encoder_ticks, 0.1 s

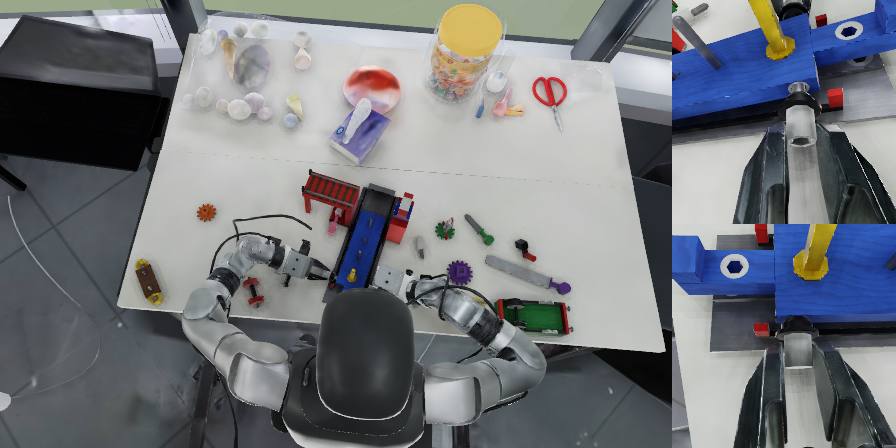R joints -34 -57 42 -32 38 45 27, 218 -38 26, 17 68 -71, 97 -24 0, 15. L joints -40 52 -50 28 -27 -38 -63, 245 74 24, -7 -87 -48, -93 24 -29, 15. Camera -41 37 993, 39 2 -92, 9 -100 2
1656,1397,2529,1681,2479,2555,2354,15,1589,2645,1475,2368,1736,1615,1331,15

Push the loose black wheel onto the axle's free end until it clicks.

1653,1400,2528,1680,2483,2559,2353,1,1590,2645,1471,2343,1741,1629,1345,0
